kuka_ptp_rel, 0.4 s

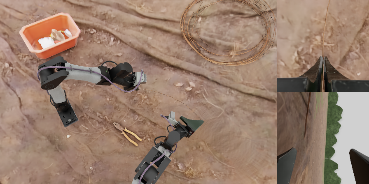R joints 22 144 71 69 9 -90, 579 -143 165, 97 22 -6, 6 2 100, 87. L joints -13 96 51 3 13 10, 399 184 187, 65 -38 -65, -49 -87 2, 2. Camera 161 -242 1381, 18 32 -93, 87 -50 0

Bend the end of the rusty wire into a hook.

R: PTP_REL {A1 -0.42, A2 3.89, A3 8.81, A4 -4.81, A5 -0.41, A6 -0.16}
L: PTP_REL {A1 -0.25, A2 0.06, A3 0.02, A4 0.03, A5 -0.42, A6 0.15}
L: GRIP(0.2)
